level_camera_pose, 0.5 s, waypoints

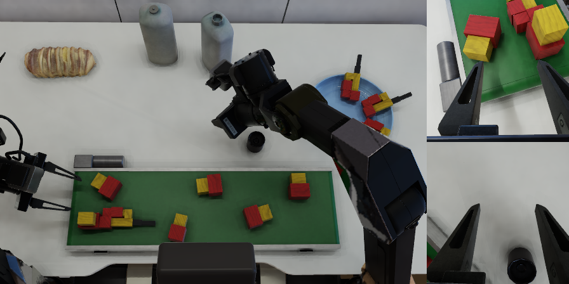R 41 782 358, -45 83 33, 69 8 72, 54. L -260 788 191, 82 55 -15, -25 12 -96, 55. Camera 865, 2 94 35, 100 -2 0
R510695339455583533569508572054 L435697298582555485475512404055

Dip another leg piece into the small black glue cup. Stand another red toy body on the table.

R555695359485589542598508520054 L438698310577556470452521415056
